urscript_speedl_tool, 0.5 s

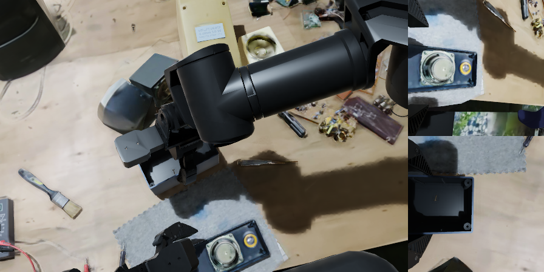R -67 770 227, -15 99 -8, -47 0 88, 80. L 11 763 24, 56 78 26, 42 0 -91, 108. Camera 813, 0 94 35, 100 0 0

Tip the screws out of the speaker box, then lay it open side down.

speedl(in_tool([0.001, 0.002, -0.004, 0.00, 0.00, 0.00]), a=5) # right
rq_move(164) # right
speedl(in_tool([-0.003, -0.002, -0.001, 0.00, 0.00, 0.00]), a=5) # left
rq_move(0) # left
